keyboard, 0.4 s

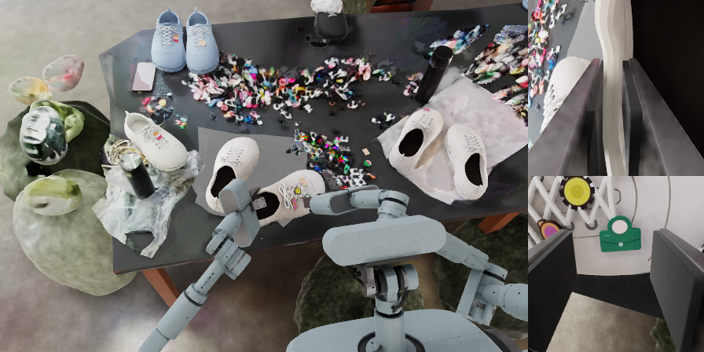R 138 1074 546, -47 79 39, 86 32 40, 41. L -25 1101 582, 27 62 74, 30 67 -68, 8. Camera 1244, 0 86 50, 100 0 0

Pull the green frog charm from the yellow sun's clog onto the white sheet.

R> a6 f9 w8 i3 q2 j1 x1 L> x8
